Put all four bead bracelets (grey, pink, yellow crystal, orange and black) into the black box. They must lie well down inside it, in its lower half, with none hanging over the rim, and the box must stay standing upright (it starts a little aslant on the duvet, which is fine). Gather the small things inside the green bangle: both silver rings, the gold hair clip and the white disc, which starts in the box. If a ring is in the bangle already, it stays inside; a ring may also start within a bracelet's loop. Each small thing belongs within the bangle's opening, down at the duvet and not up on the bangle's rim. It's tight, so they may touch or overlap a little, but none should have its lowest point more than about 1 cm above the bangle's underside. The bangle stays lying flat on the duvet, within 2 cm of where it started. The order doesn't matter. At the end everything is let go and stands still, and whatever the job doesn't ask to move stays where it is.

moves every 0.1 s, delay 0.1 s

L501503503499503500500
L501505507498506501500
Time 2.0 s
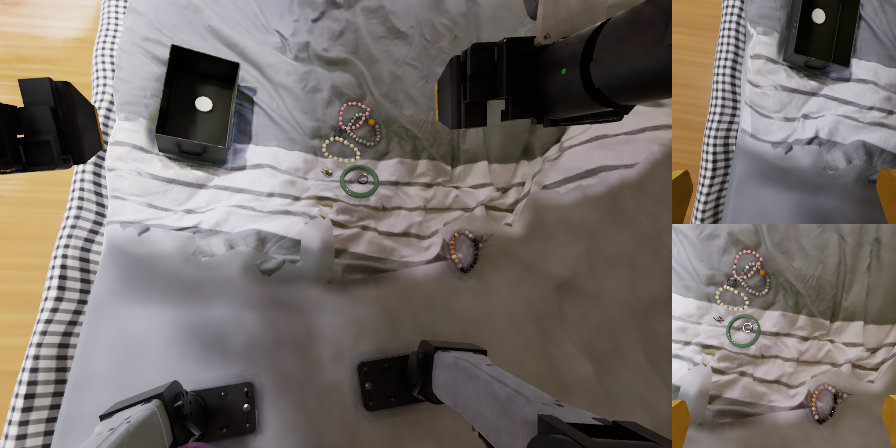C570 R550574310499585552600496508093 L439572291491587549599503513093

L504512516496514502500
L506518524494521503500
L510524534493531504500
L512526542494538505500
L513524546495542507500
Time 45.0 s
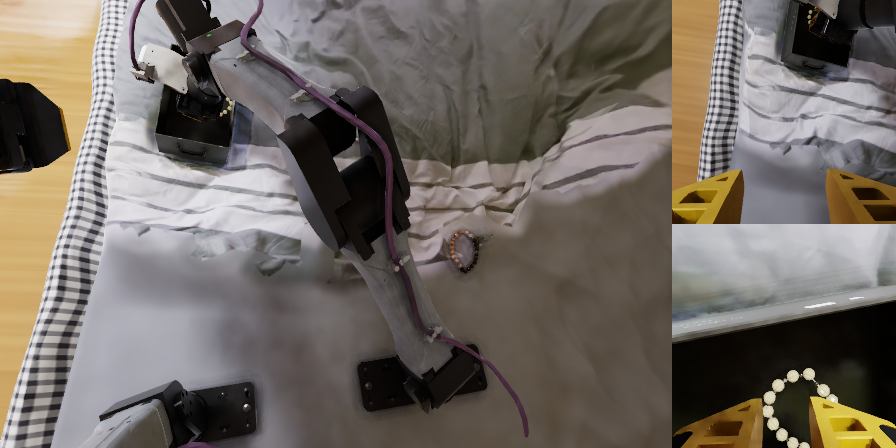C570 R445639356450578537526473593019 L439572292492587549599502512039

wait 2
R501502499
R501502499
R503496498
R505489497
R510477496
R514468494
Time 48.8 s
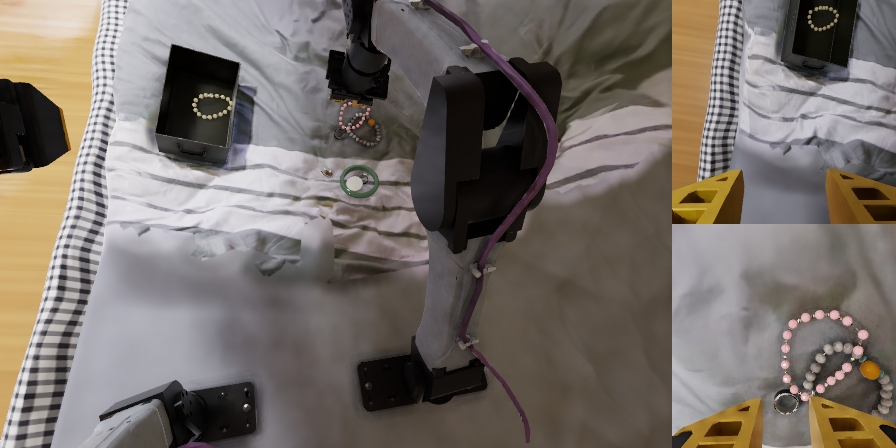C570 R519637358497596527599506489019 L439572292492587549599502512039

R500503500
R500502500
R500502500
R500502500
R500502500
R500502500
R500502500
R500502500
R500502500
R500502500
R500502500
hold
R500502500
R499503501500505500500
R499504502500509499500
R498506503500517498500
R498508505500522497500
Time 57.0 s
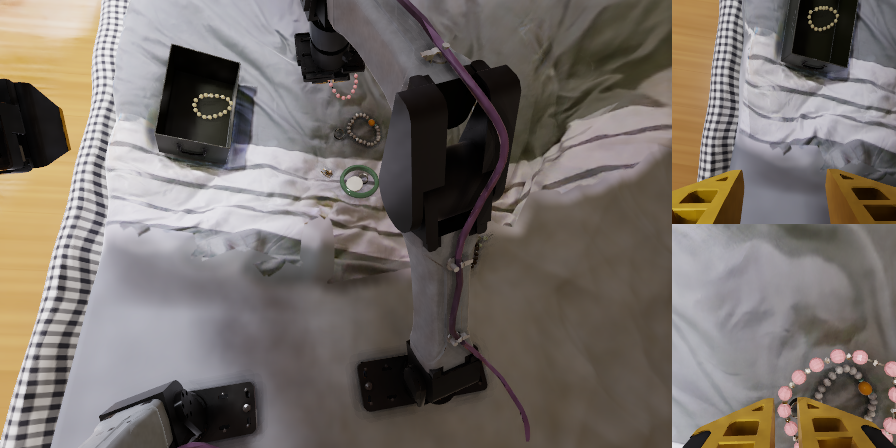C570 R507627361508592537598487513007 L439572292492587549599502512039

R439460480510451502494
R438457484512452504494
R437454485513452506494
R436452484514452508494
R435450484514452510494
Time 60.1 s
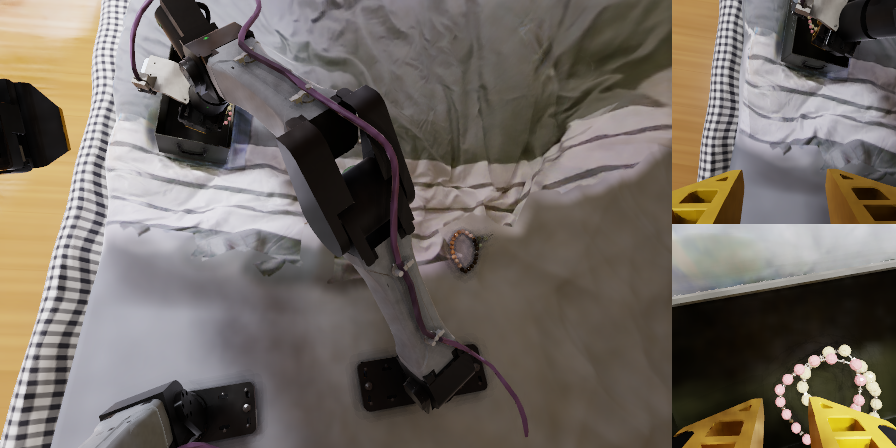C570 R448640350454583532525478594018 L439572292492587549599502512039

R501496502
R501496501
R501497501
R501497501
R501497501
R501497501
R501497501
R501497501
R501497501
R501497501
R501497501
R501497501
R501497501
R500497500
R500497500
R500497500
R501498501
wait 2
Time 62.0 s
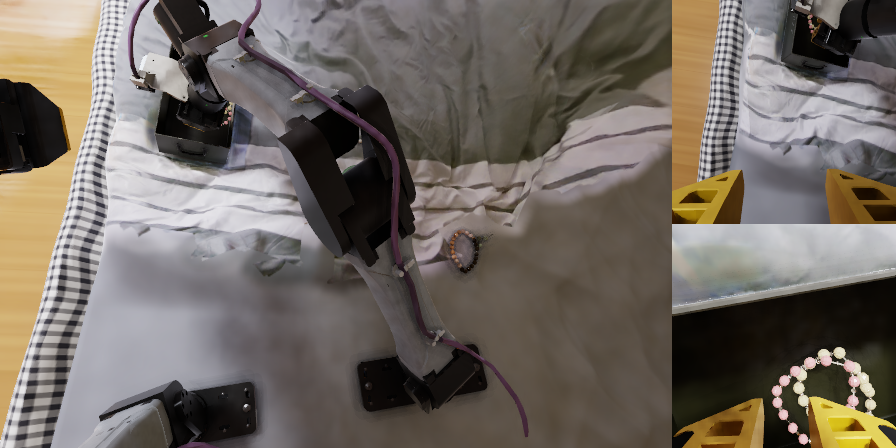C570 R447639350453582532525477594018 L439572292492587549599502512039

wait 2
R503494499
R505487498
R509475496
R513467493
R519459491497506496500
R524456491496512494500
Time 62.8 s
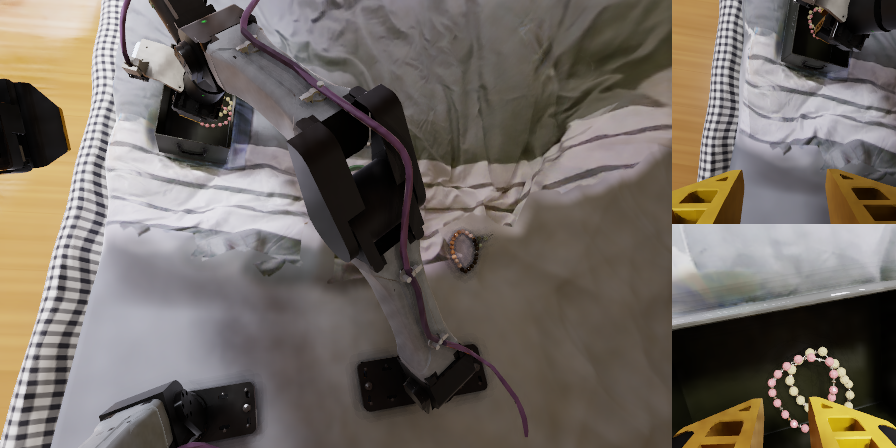C570 R448630350452581534525475594018 L439572292492587549599502512039

R537468491493520491500
R549483490490525489500
R566508492488529488500
R579524496487532487500
R588536498485533487500
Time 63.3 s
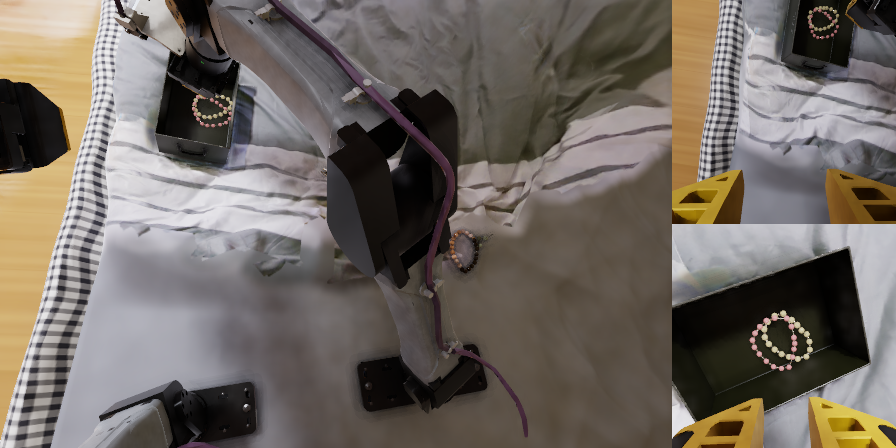C570 R461614349464583542544475586018 L439572292492587549599502512039

R588538499485534488500
R584538498486533489500
R582536494486533490500
R581533493485532492500
R581532492485532493500
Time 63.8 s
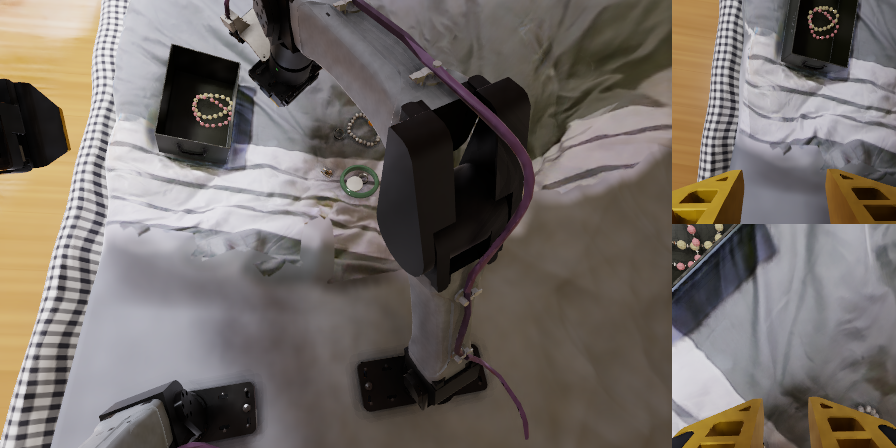C570 R493623352490591541573479565018 L439572292492587549599502512039

R582532491484532493500
R581533488483532494500
R573532485483529495500
R566535483482527496500
R549535481482521496500
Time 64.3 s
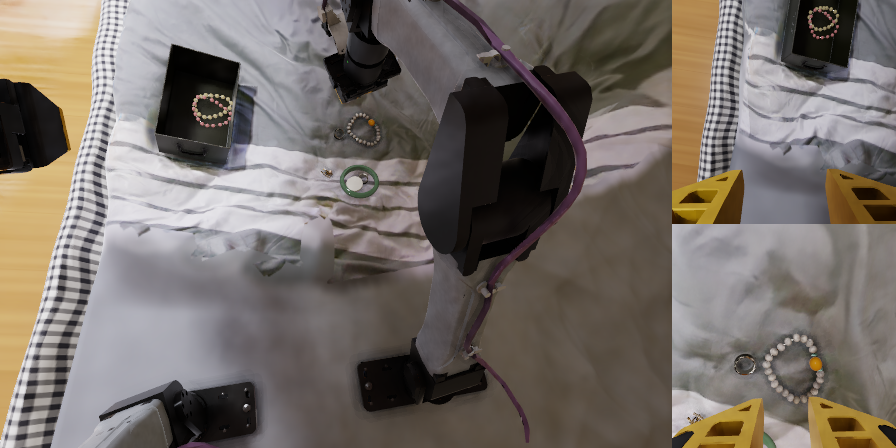C570 R526627356507594533593482531018 L439572292492587549599502512039

R534536481483515497500
R519534482485509497500
R510533484486505497500
R505531485487503497500
R504531486487503497500
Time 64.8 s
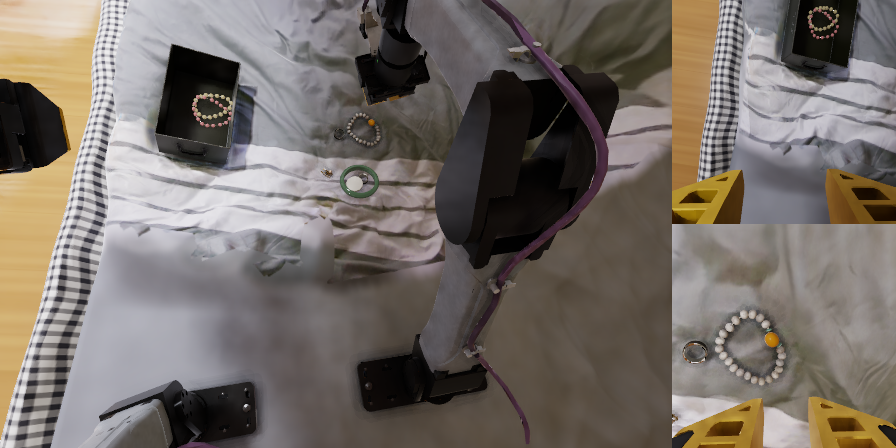C570 R534628354511595528596483521018 L439572292492587549599502512039

R505530486488502497500
R505530487488502497500
R504527487489502497500
R503520489492501498500
R502509493496501499500
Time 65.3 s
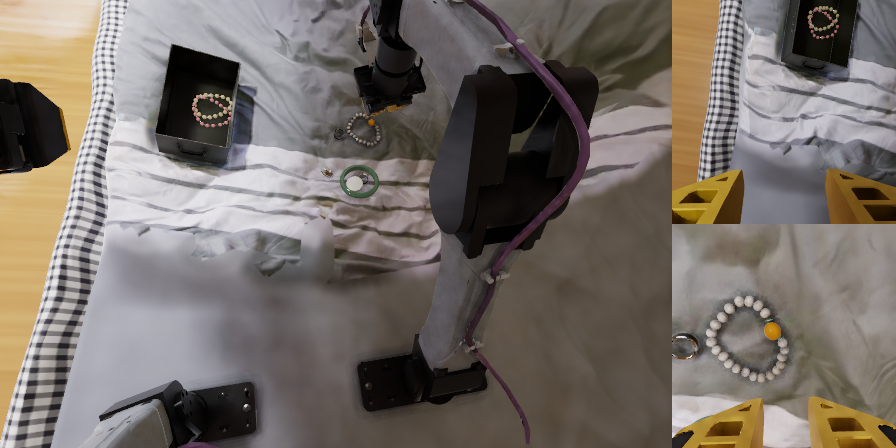C570 R535636351513597518596483521018 L439572292492587549599502512039

R501502497
R501501498
R500501498
R500501498
R500501498
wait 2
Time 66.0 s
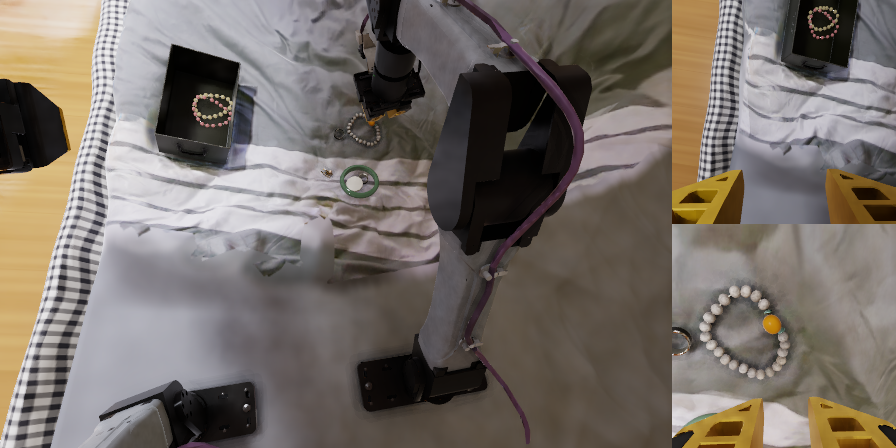C570 R535636351514598517596483521018 L439572292492587549599502512039

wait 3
R500498501
R500498501
R500498501
R500498501
R500498501
R500498501
R500501501501504500500
R500504501501509500500
R499508500501516499500
R500512500502521499500
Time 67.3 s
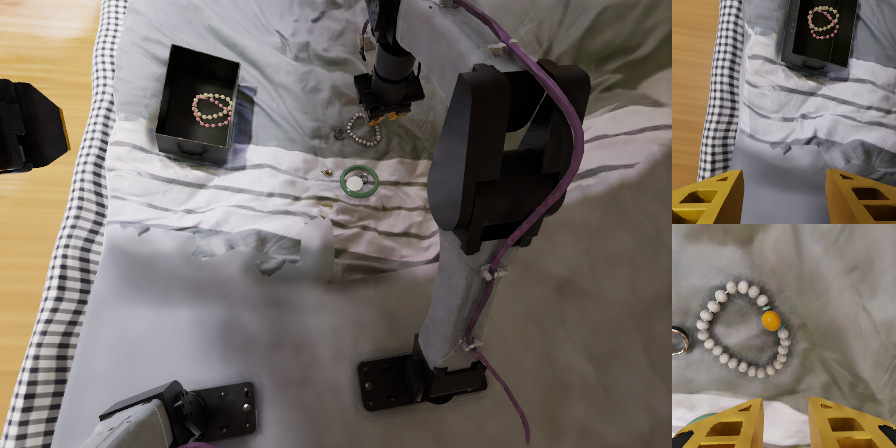C570 R535637350514598516597483517018 L439572292492587549599502512039

R501520502501519499500
R501525503501515499500
R499522506502509499500
R500524507501506499500
R499524507501503499500
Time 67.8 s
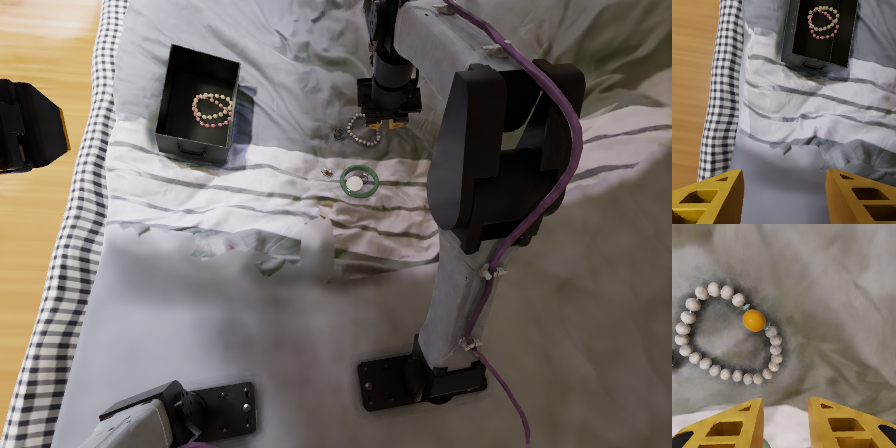C570 R537641348518598513598482498018 L439572292492587549599502512039

R499523507
R500523506
R500519506
R500518507
R501519506
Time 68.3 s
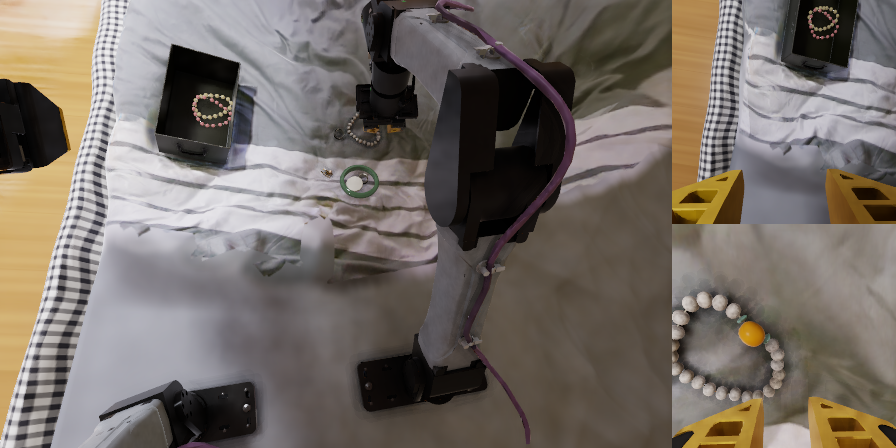C570 R537645349518597513598482496018 L439572292492587549599502512039

R501521506
R501520504
R501517504
R501514504
R500512505
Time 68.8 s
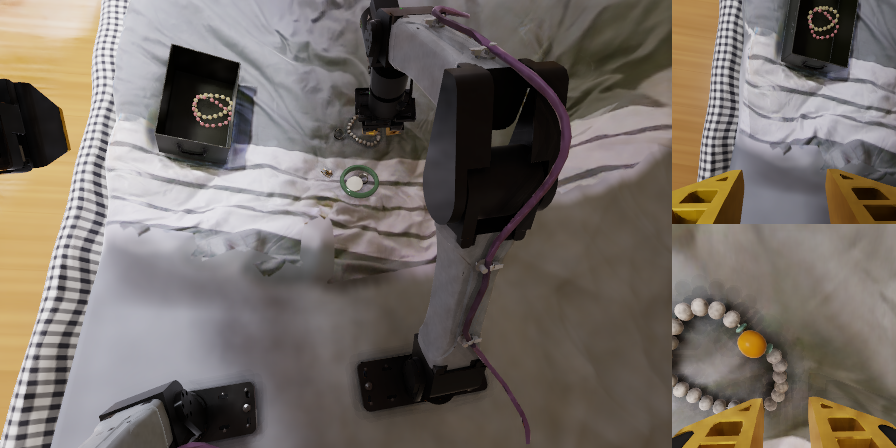C570 R537647349518597514598482496018 L439572292492587549599502512039

R500512504
R500510503
R501505503
R500500503
R500499502
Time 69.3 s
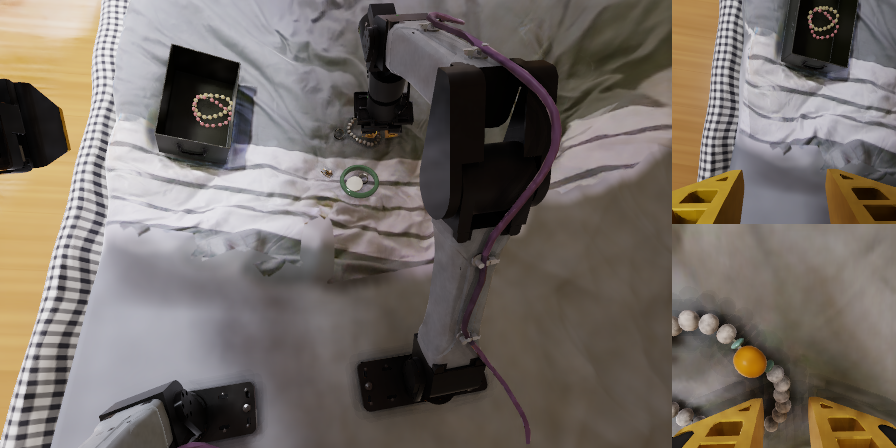C570 R537650350519597513598481496018 L439572292492587549599502512039

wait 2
R500502501
R499505501
R499508501
R499507500
R500507499
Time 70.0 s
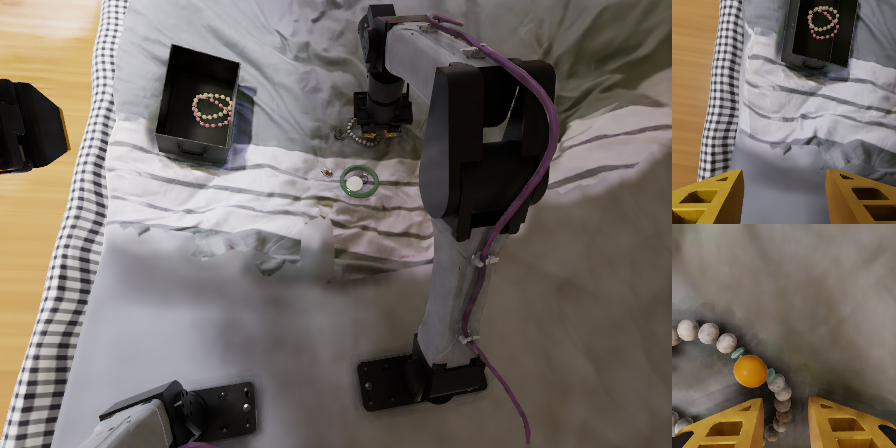C570 R537651350519597514598481496018 L439572292492587549599502512039

R501509500
R501509500
R500509499
R500508499
R500508500
R500508500
R500508499
R500508499499500500482
R500508499499500500482
R500505498499500500494
R500505498499500500494
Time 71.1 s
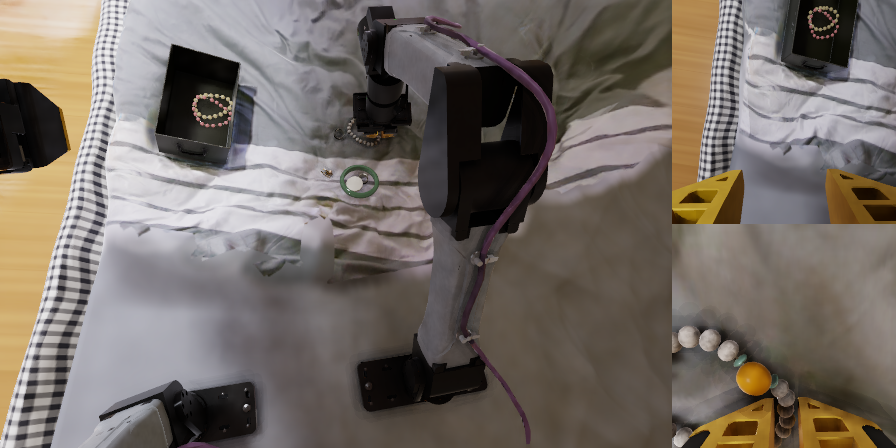C570 R537652351519597514598481496007 L439572292492587549599502512039

R500504498499500500494
R500504498
R500504498
R500504498
R500504498
R500504498
R500504498
R500504498
R500504498
R500497498
R500490498
R499474497500496500494
R499458497501493500494
R498437498504484499494
R497417498507476499494
R487403500512469499494
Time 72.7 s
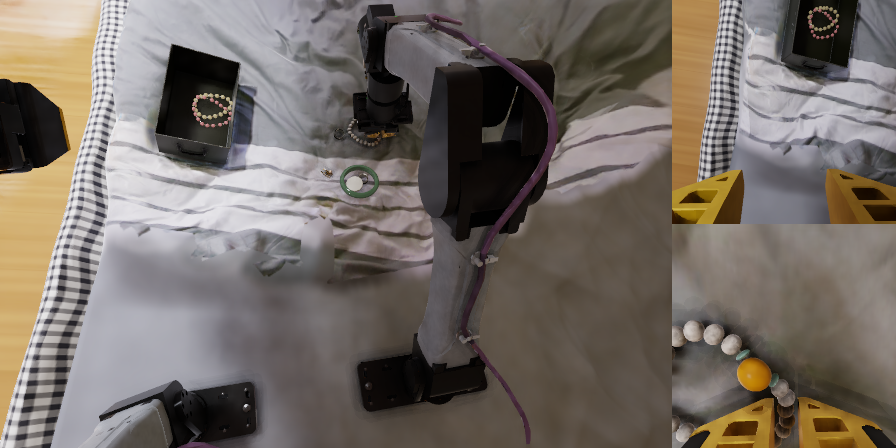C570 R537650350519597514598481503007 L439572292492587549599502512039

R477396501516464500494
R456411500516461501494
R438429498514459502494
R426446497513460503494
R422453498513461505494
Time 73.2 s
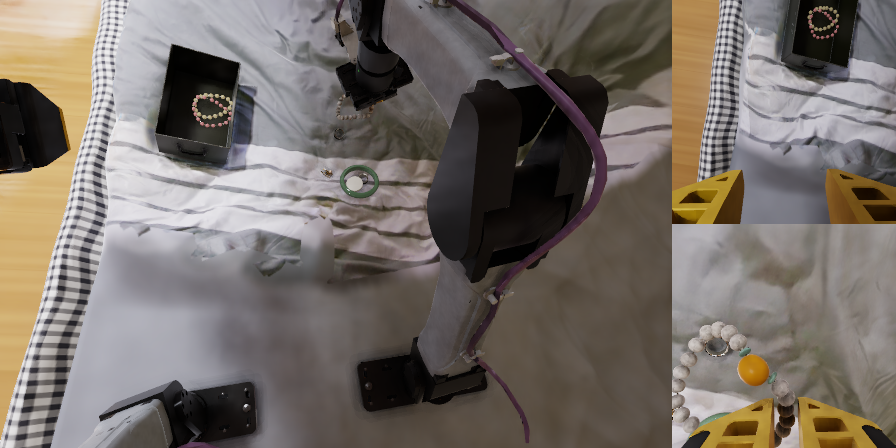C570 R521628352510594533587476543007 L439572292492587549599502512039

R421451501515463508494
R421447506517464511494
R418445508517464513494
R416448508516463514494
R415454506514463514494
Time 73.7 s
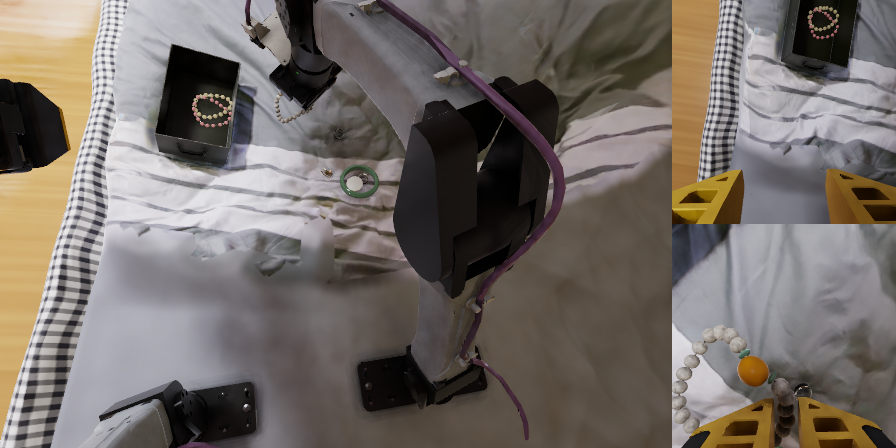C570 R492619352487589544564474573007 L439572292492587549599502512039

R415464504512463513494
R418474501509464513494
R419477500508466513494
R430493502507473512494
R441508502506479510494
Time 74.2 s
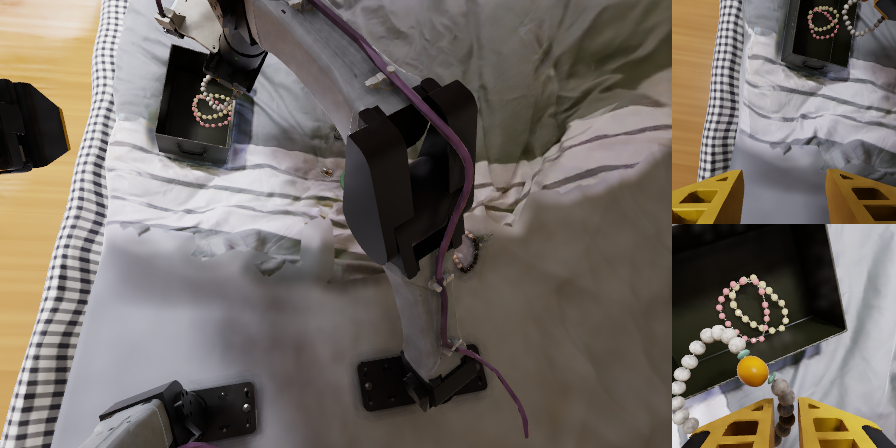C570 R465618355464584541538473588007 L439572292492587549599502512039

R455523502504485508494
R462527506504490508494
R467521507505493508494
R470516506505494508494
R472506505505495508494
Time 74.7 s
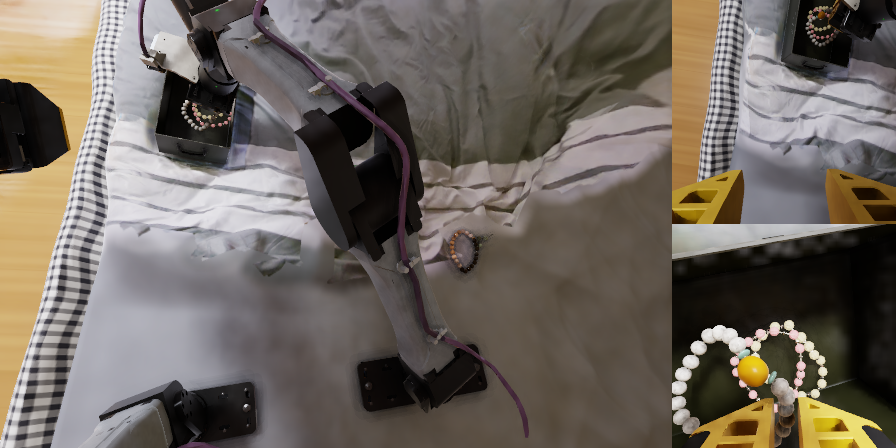C570 R453636356458583537529474592007 L439572292492587549599502512039

R475501504505495507494
R480492502504495507494
R484486501503496506494
R486483500503496506514
R487482499502496506512
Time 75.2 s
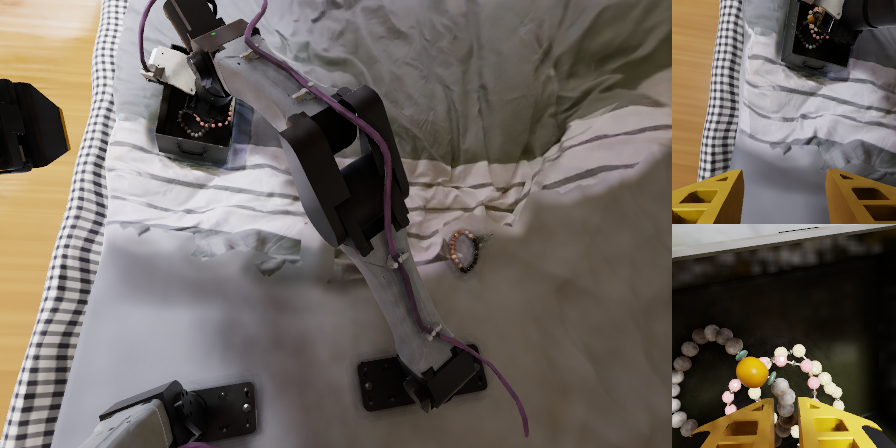C570 R449642358456581538528472592009 L439572292492587549599502512039

R487482499502496506509
R487483498502496505500
R488483498502496505500
R490484499502497504500
R493485501502498503500
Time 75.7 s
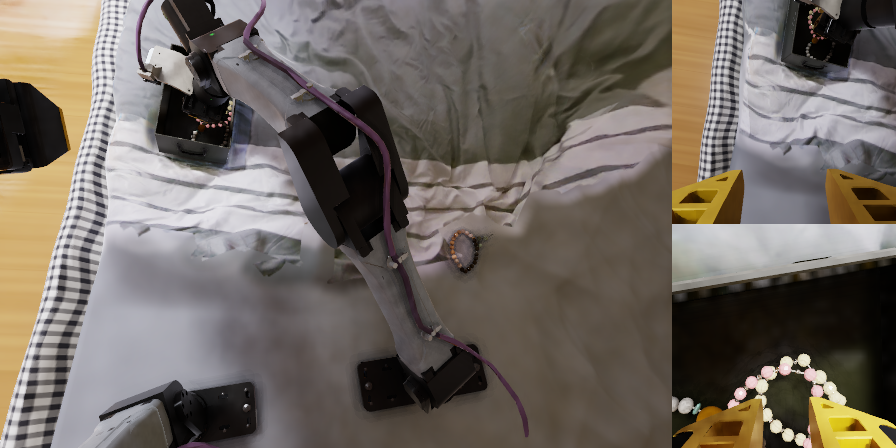C570 R448641357453581537527473593018 L439572292492587549599502512039

R496486503503499502500
R499490502
R501495501
R501495500
R501495500
